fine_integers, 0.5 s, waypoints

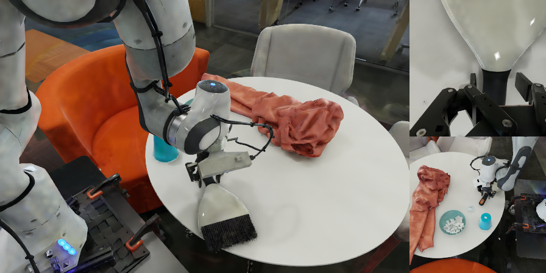R 412 -110 22, -2 1 -100, -90 43 2, 56. Camera 28 -496 701, 51 54 -67, 72 -69 -1
41212,-11015,2160,16733,-26503,-284,5645

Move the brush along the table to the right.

41527,-10820,2000,16779,-26568,-46,0
